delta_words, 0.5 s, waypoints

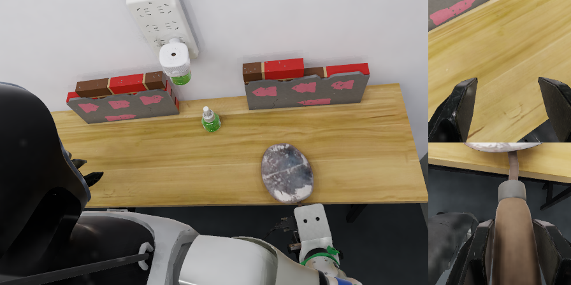R 51 677 129, -9 79 60, 99 0 13, 31. L -413 623 281, 41 67 62, 83 0 -55, 55. Camera 717, -17 88 45, 98 20 0

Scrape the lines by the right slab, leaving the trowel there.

R down 4 away 44 tipaway 0 close 31 L right 0 tipaway 0 open 1
